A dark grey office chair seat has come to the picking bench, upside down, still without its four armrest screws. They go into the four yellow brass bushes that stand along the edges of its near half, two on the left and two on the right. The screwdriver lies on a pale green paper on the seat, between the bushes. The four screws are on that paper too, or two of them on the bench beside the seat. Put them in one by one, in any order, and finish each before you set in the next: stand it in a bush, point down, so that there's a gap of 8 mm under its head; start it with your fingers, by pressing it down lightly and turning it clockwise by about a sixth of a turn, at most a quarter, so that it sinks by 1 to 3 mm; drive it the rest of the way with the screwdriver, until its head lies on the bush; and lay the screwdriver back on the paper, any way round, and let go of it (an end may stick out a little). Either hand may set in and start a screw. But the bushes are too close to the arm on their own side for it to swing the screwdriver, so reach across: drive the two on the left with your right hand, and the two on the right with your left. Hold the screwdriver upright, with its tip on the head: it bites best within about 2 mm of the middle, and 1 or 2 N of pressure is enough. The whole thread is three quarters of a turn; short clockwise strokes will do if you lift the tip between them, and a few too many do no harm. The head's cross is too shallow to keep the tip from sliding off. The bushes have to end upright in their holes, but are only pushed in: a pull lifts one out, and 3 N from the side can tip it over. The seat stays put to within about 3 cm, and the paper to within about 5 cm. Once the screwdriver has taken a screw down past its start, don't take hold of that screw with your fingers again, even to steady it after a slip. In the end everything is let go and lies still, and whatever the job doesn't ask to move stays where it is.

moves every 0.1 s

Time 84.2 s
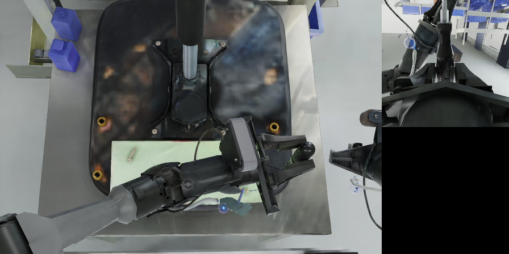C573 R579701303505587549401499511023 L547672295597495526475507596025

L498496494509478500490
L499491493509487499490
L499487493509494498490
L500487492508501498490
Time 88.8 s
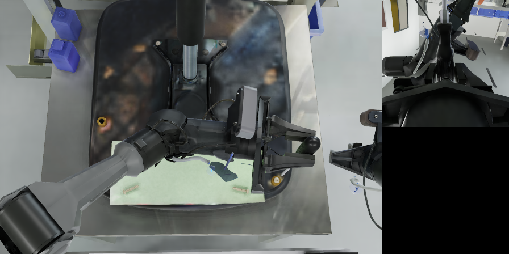C573 R579701303505587549401499511023 L548668295599492488513512598025

hold
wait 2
L499501497502492500490
L498503496504484500490
L498501497505486500490
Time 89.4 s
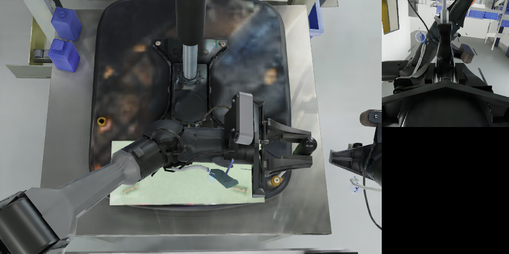C573 R579701303505587549401499511023 L547670295600494497503512599025

L499497494507484500490
L498496493507483499490
L499496492507486499490
L499496492508485499490
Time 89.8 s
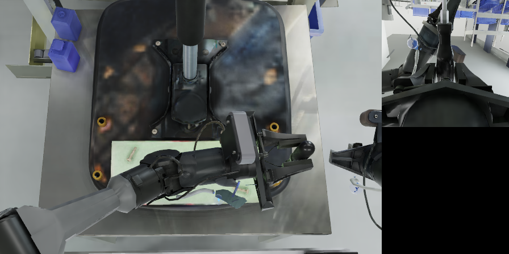C573 R579701303505587549401499511023 L547672295599496514486507599025

L499495491509483499490
L499493490509487498490
L500491491507494498490
L500487492506500497490
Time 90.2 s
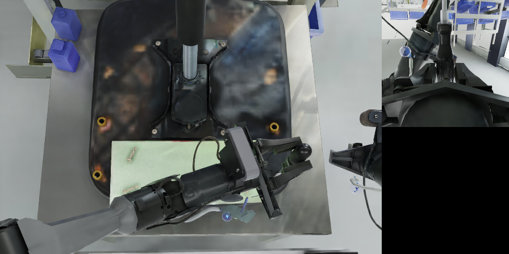C573 R579701303505587549401499511023 L546675295595498532468504595025

L501486490506503497490
L502485488507504497490
L502486488507504497490
L502487489506504497490
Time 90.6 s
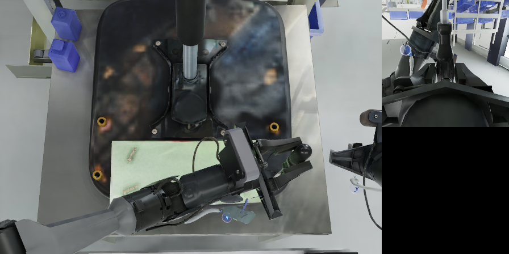C573 R579701303505587549401499511023 L546674295595497532468503595025

L502489492505503497490
L501492495503502497490
L501495497
L501497499
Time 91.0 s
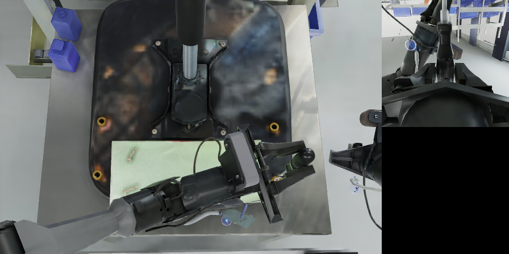C573 R579701303505587549401499511023 L546671292596494529471500596025

hold
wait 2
L501504501
L501508500
L501518500499500503490
